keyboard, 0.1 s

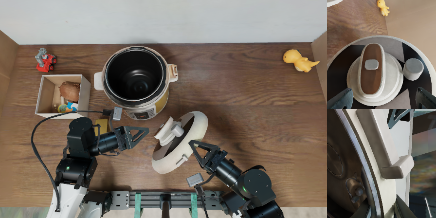R 81 547 47, -73 21 65, -14 -98 15, 19. L -75 591 94, 89 31 35, 38 -91 -17, 61. Camera 858, -1 96 27, 100 1 0

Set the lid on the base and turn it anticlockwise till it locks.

R> x19
